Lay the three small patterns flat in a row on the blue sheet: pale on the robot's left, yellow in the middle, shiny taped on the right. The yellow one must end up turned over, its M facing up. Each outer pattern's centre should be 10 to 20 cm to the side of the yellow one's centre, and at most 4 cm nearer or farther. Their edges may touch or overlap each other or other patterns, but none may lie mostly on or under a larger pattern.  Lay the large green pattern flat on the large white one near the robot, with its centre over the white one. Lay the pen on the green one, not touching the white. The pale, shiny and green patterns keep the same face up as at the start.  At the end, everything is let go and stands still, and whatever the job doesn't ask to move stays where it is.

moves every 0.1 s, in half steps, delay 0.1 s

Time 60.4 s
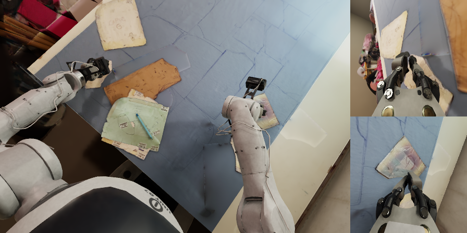C577 R587703304556579523580455460000e554641213 L420710367551550570529566431000e359635262

R499504496
hold
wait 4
R497504502500496500500e497504500
R491510514504488499500e496516491
R482514529512478499500e491534479
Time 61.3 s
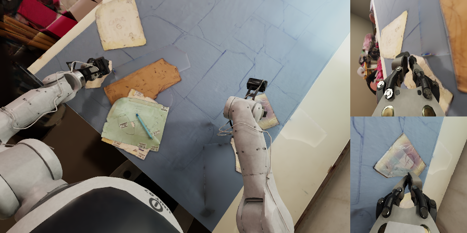C577 R587704304555580524581456461000e554643211 L420710367551550570529566431000e359635262

R474518538517468499500e487552467
R469518539523464497500e482564453
R473512533529462495500e477572440
R479506521531460494500e470576427
R490500500531464491500e462576418
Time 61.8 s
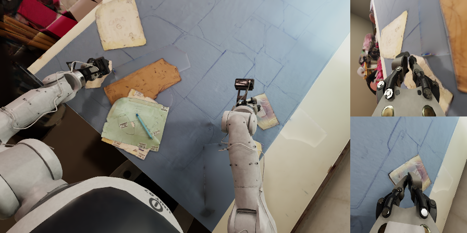C577 R580705315546569556588456481000e550656201 L420710367551550570529566431000e359635262

R503496475530466487500e458572409
R515498448525468483500e455564401
R526506419517474482500e452554398
R531514398508476481500e451542399
R528522385501478482500e452532401
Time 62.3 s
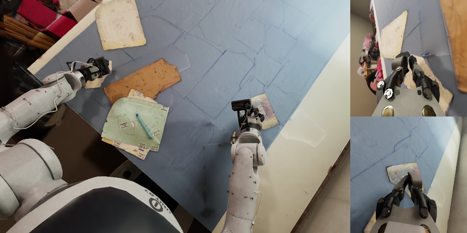C577 R582703306532547582583444499000e539671178 L420710367551550570529566431000e359635262

R526528377495482484500e454520407
R520532381491484484500e460512418
R515530395489488489500e468506432
R510524417490492493500e477502450
R508514448492496496500e485500471
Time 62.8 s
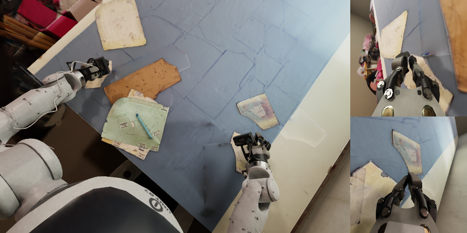C577 R586710279524548584574434517000e530676159 L420710367551550570529566431000e359635262

R506506478e494500489
R504500495
hold
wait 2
R499522496
R497544492
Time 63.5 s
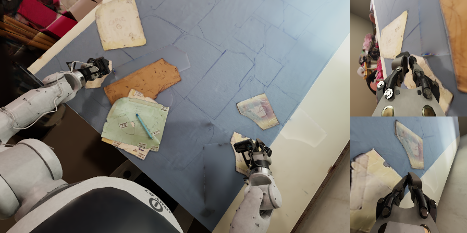C577 R587711274524550583572434519000e528676155 L420710367551550570529566431000e359635262

R496550491
R495540494
R487522477
R478514459
R476510445
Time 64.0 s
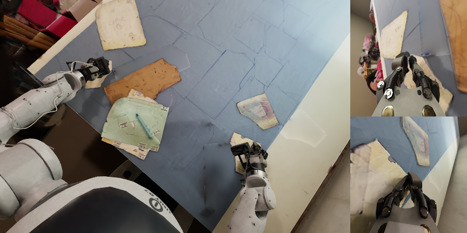C577 R585718271524549583572433519000e527675152 L420710367551550570529566431000e359635262

R474510439
R473510438
R471510439
R471510439
R471510439
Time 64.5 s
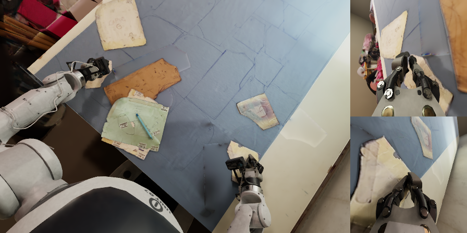C577 R579718257524549584572433518000e521672139 L420710367551550570529566431000e359635262

R473510438
R473510438
R473510438
R471510439
R471510439
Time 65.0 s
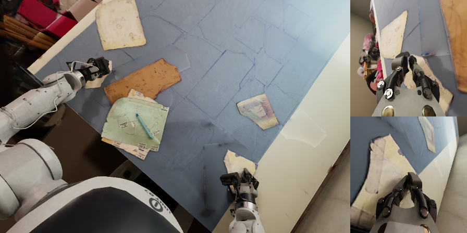C577 R573718243524549584572433518000e515666126 L420710367551550570529566431000e359635262

R471508439
R473508438
R473508438
R474508439
R474508439
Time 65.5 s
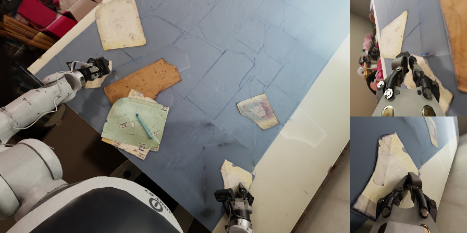C577 R567718229524549584572433518000e509658116 L420710367551550570529566431000e359635262

R474508439
R473508438
R473508438
R473508438
R473508438
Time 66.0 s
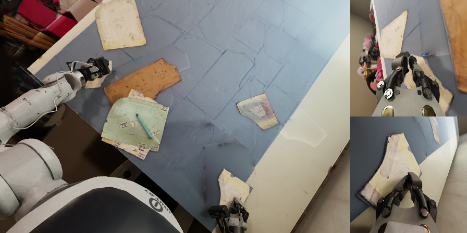C577 R560718215524549584572433519000e504647107 L420710367551550570529566431000e359635262

R473508438
R475508444
R478508451
R482508461
R491508474
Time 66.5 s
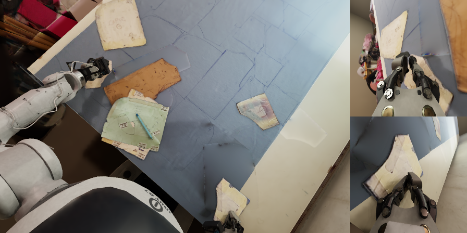C577 R555718203524549584572433519000e499638103 L420710367551550570529566431000e359635262

R493506478
R492506476
R492506476
R493506478
R493506480
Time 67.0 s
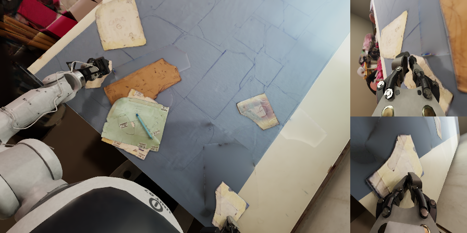C577 R553718198524550584572434519000e497635101 L420710367551550570529566431000e359635262

R494506482
R494506482
R495506484
R497506490
R500506493
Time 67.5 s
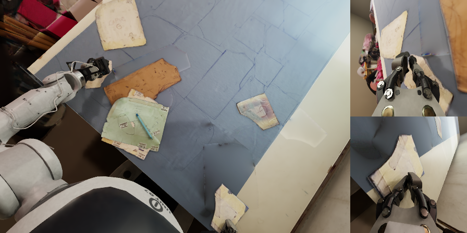C577 R551718196524550584572434519000e496632101 L420710367551550570529566431000e359635262

R500506493
R501506494
R501506494
R501506494
R501506494
R499506496
R487506480
R474506462
R465506454
R463506455
R463506455
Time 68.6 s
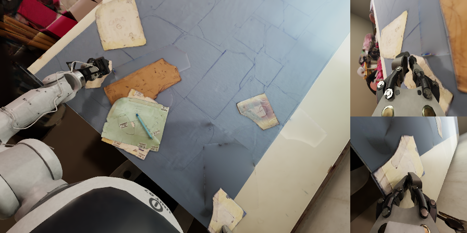C577 R546719189524549584572433519000e493628100 L420710367551550570529566431000e359635262

R464506457
R478478471
R492448486e464456502
R504440499499494486517e457466510
R509452498500490470517
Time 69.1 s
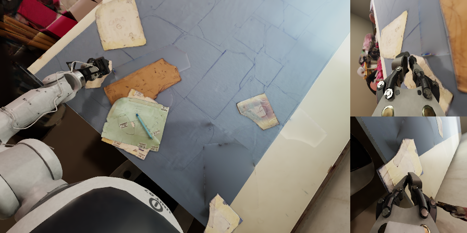C577 R541713182524551583571433520002e487619100 L420710367551550570529566431000e359635262

R508470497499490466532
R504480495496488465522
R496488485496488465525e451506525
R489494476498490464515e442512532
R481506459497496467510
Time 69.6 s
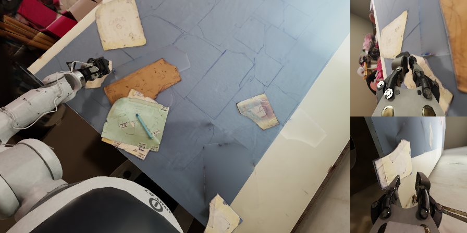C577 R541707180529545585544415529044e478617103 L420710367551550570529566431000e359635262

R470512450497494470500
R461518446497494472500
R459522446496496475500e455516537
R472540463497498482500e464542538
R491556479497500487500
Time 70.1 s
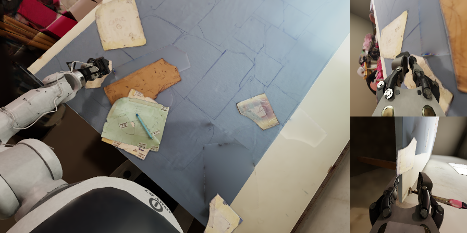C577 R532711167535539585519408534050e469619110 L420710367551550570529566431000e359635262

R509546508501500492500
R515534526
R512516526e493532518
R509504526e491522517
R513500527
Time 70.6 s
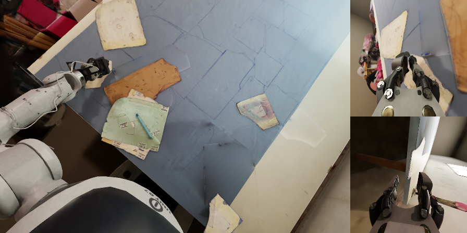C577 R533720169537538585515407535050e467629114 L420710367551550570529566431000e359635262

R517496529
R510494520
R507496520
R507498520
R509496521
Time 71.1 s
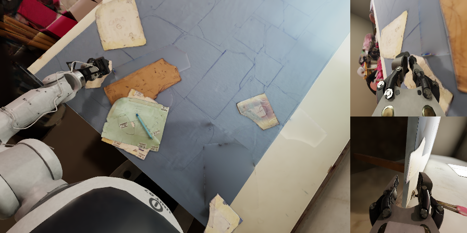C577 R535721173537538585515408535050e466631116 L420710367551550570529566431000e359635262

R507496520
R507496520
R507496520
R507496515
R503496510e506500495
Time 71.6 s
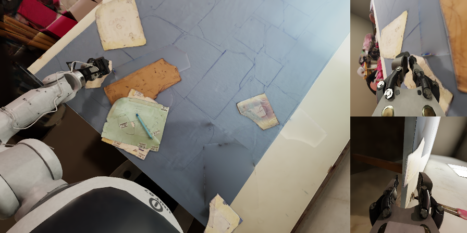C577 R536721176537538585515408535050e466632116 L420710367551550570529566431000e359635262

R503496508e507498492
R499496506
R501496504
R501496504
R501496504
R501498504
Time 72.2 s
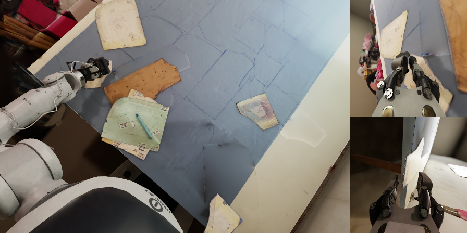C577 R536720176537538585515407535050e467632116 L420710367551550570529566431000e359635262

hold
hold
hold
R501498502500500500460
R500498500500500500460
R500500500498500501463
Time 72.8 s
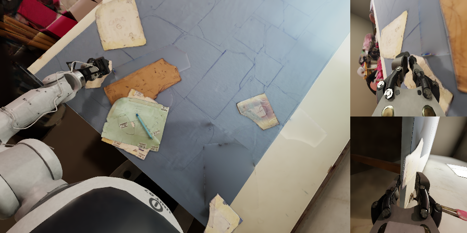C577 R537720177537537585514407534028e467632116 L420710367551550570529566431000e359635262

R499502498500500503482
R499502498498500501494
R498504497498500501494
R498504497498500501494
R500476500
R502448503
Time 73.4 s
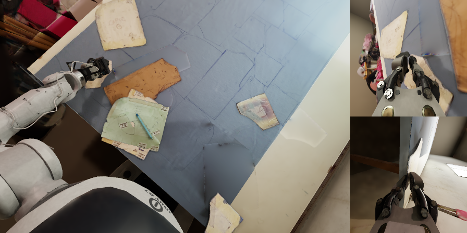C577 R537719177537537585515407534007e467631116 L420710367551550570529566431000e359635262

R509432516509500496494
R515432529517500492500
R516436541520498490500
R517436545521498489500
R510458530515500493500
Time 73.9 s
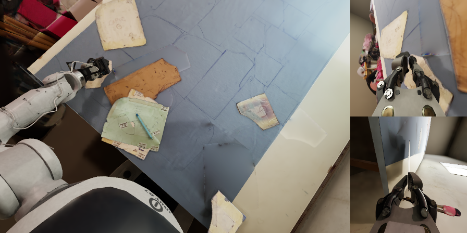C577 R539705183538528588511404526002e465626115 L420710367551550570529566431000e359635262

R507480515508500497500
R502492506
R502492506
R504492505
R504492505
R502494503
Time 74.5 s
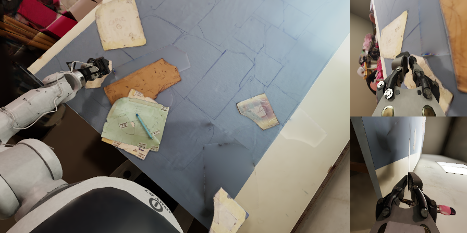C577 R540702185538524589510403521002e465627115 L420710367551550570529566431000e359635262

R502496503
R502498503
R501498502
hold
hold
